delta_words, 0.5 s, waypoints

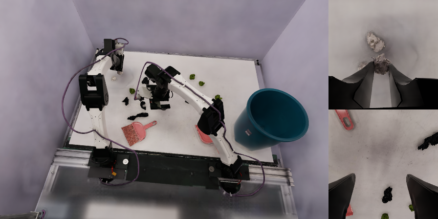R -4 824 471, -25 97 2, -19 -7 98, 82. L -272 877 739, 7 81 59, 99 3 -15, 22. Camera 947, 1 89 46, 100 -1 0

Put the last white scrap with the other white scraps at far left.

R left 2 down 1 near 9 tipnear 2 ccw 1 open 1 L left 2 down 29 near 2 tipnear 3 cw 1 tipright 1 close 2
